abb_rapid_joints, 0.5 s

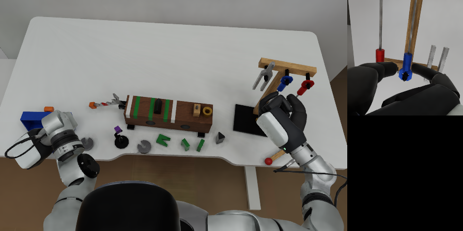R joints 10 -68 28 28 -90 46 -59, 347 -359 240, 94 -35 0, 35 93 -12, 22, tips -11 93 190, -11 131 193, -17 98 120, -37 101 116, -58 102 120. L joints -45 11 41 38 7 76 65, 323 361 22, 38 22 -90, -52 85 -1, 44, tips -6 74 201, -4 133 205, 5 92 125, 26 97 121, 46 100 126. Camera -22 -13 868, 45 -7 -89, -5 -100 5
T_ROB_R: MoveAbsJ [10.1,-68.1,28.1,28.2,-89.8,46.4,-59.4], vmax, fine, tool0;
T_ROB_R: g_MoveTo 22.4;
T_ROB_R: Set_thumb [-10.6,92.7,190.1];
T_ROB_R: Set_index [-10.8,130.6,192.8];
T_ROB_R: Set_middle [-16.9,97.9,120.3];
T_ROB_R: Set_ring [-37.5,101.0,116.2];
T_ROB_R: Set_little [-57.8,102.5,120.3];
T_ROB_L: MoveAbsJ [-45.0,11.2,41.1,38.4,7.3,75.6,64.9], vmax, fine, tool0;
T_ROB_L: g_MoveTo 43.7;
T_ROB_L: Set_thumb [-5.6,73.8,200.8];
T_ROB_L: Set_index [-4.5,132.5,205.0];
T_ROB_L: Set_middle [5.2,92.2,124.6];
T_ROB_L: Set_ring [25.5,97.4,121.4];
T_ROB_L: Set_little [45.6,100.5,125.8];

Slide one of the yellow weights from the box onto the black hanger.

T_ROB_R: g_MoveTo 26.4;
T_ROB_R: Set_thumb [-10.7,93.4,189.7];
T_ROB_R: Set_index [-10.7,130.3,192.6];
T_ROB_L: MoveAbsJ [-29.5,23.4,14.6,13.3,-2.4,92.5,42.4], vmax, fine, tool0;
T_ROB_L: g_MoveTo 33.8;
T_ROB_L: Set_thumb [-5.6,73.4,200.9];
T_ROB_L: Set_index [-4.5,132.6,205.1];
